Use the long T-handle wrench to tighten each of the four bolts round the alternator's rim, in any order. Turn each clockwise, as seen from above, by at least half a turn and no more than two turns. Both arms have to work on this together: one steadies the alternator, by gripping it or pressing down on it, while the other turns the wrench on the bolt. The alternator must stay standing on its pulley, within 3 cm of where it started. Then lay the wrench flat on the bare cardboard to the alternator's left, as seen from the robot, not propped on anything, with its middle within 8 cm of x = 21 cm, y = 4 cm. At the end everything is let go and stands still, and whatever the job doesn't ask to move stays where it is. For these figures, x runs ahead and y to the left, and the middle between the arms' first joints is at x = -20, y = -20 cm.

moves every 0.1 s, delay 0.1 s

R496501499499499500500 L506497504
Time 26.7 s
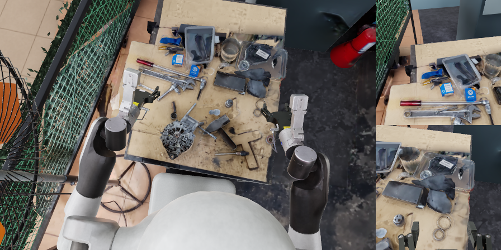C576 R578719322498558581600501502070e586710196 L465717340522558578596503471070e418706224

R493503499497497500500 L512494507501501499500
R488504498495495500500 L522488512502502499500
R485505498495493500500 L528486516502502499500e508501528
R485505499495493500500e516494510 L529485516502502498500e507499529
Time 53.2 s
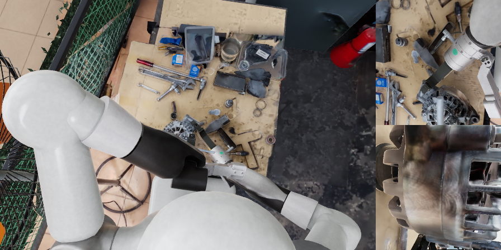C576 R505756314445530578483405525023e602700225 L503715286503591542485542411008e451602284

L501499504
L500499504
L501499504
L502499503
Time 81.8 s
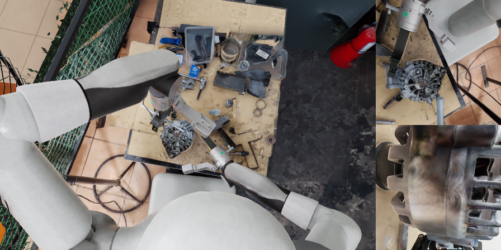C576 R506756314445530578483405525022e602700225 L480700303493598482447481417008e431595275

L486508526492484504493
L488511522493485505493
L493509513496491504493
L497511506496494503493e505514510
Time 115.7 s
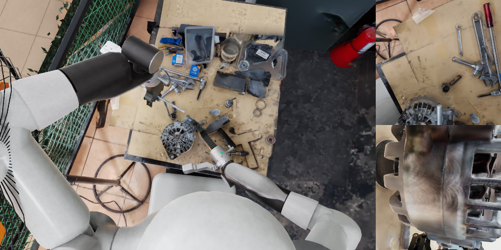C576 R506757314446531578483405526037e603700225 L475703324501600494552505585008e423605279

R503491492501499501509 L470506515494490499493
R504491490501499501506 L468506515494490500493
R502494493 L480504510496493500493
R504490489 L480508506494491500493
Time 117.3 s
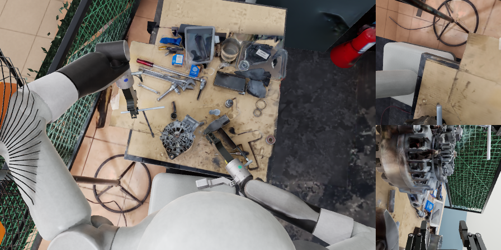C576 R518737300445531578483405525047e620686215 L455727316508590456491544589008e418627286

R498497500 L502521489495494501493
R498497500 L502521492496495501493
R498497500 L502518495498498501493
R499498500 L502510498
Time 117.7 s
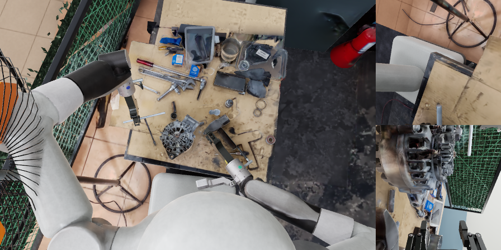C576 R518737300445530578483405525047e620686215 L455736311511587451483550585008e418634287

L503508507503500500493e499509500
L504510514505500501493e500510501
L500516520509499501493
L497521524511500502493
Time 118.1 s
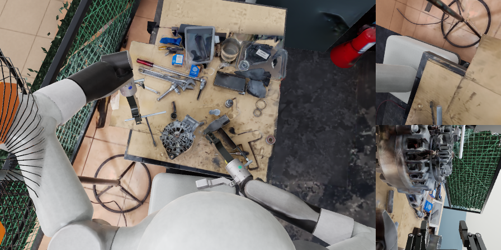C576 R518737300445530578483405525047e620686215 L456740315510589456482545587008e418637288

L495525523511500503493
L497528523512501503493
L498530520512501502494
L498532518513500502493
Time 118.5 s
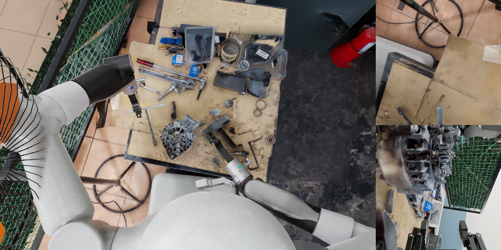C576 R518736300445530578483405525047e620686215 L453750326506596473480528594008e419641288

L499520508507500501493
L500520504506500501493
L500524509509500502493
L499519505506500502493
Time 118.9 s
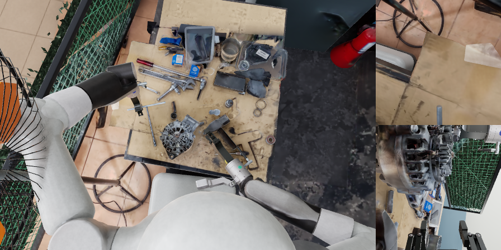C576 R518736300445530578483405525047e620686215 L452759331504599487480514597008e418645288

L500516502504500501493
L501517504506500501493
L501517503505500501494
L501510500
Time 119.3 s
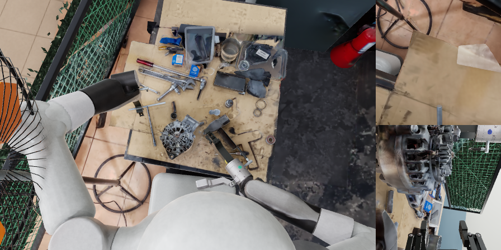C576 R518736300445530578483405525047e620686215 L452766333501600495479505598008e418649287

L501508500502500500493
L502509501503500500493
L502509501503500500493
L502508500
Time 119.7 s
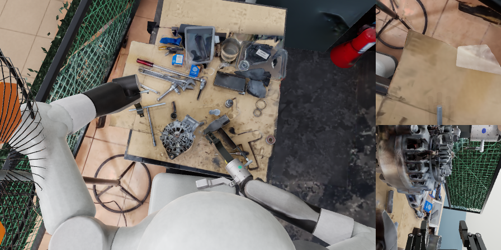C576 R518736300445530578483405525047e620686215 L452770334501600498479502598008e418651287

L502508500
L502508500
L503506500
L503504500
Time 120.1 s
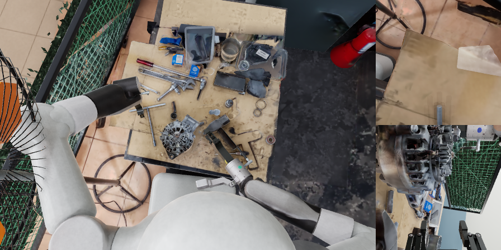C576 R518736300445530578483405525047e620686215 L451772334500600499479501598008e419653287

L503503501
L503502501
L503501500
L503501500
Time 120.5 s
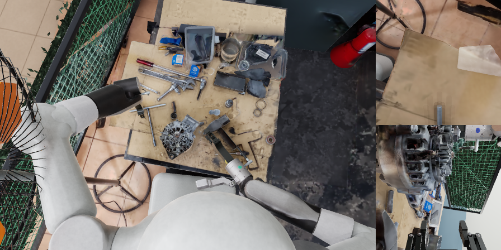C576 R518736300445530578483405525047e620686215 L451773334500600499479501598008e419653287

L503501500
L502501500
hold
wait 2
L500500501501500500515
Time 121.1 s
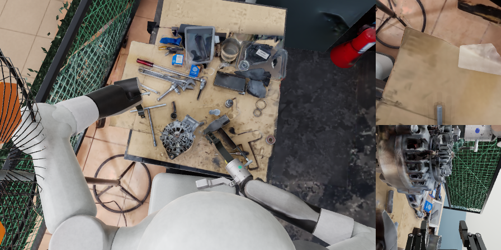C576 R518736300445530578483405525047e620686215 L452773334501600499479501598008e419654287

L500500500501500500515
L500500499500500500512
hold
hold
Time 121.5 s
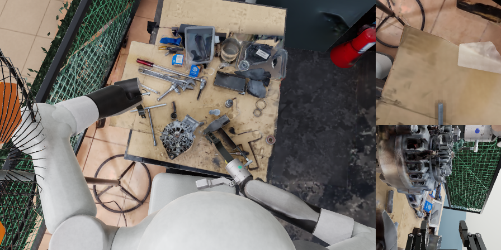C576 R518736300445530578483405525047e620686215 L452773334501600500479500598021e419653287

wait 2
L499494500
L499488500
L499474501
L500463501
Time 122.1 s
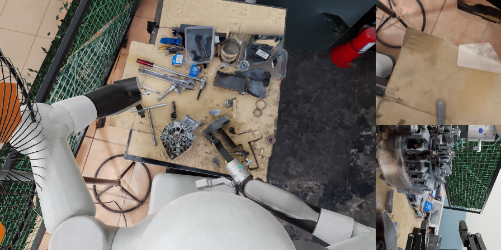C576 R518736300445530578483405525047e620686215 L452770333501600500479501598021e417651287

L500459503
L500461502
L499477502
L499492502
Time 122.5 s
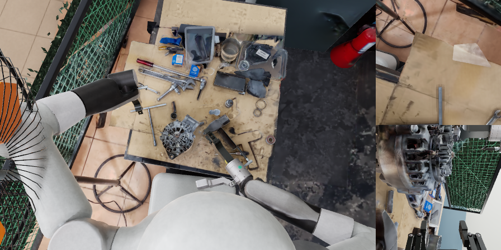C576 R518736300445530578483405525047e620686215 L452756334501600500479500598021e413643285

hold
hold
hold
hold
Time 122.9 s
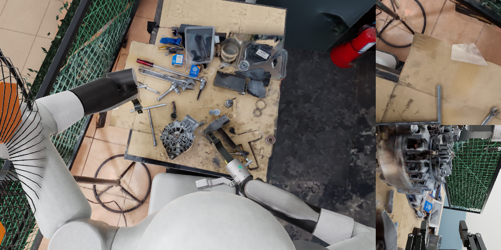C576 R518736300445530578483405525047e620686215 L452755334501600500479500598021e413642285

hold
hold
hold
hold
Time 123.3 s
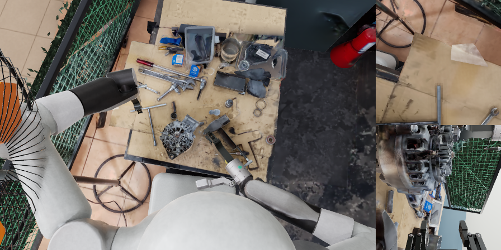C576 R518736300445530578483405525047e620686215 L452755334501600500479500598021e413642285

hold
hold
hold
hold
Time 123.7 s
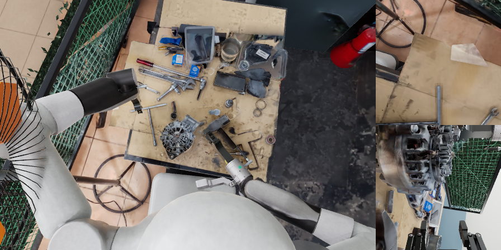C576 R518736300445530578483405525047e620686215 L452754334501600500479500598021e412641285

done
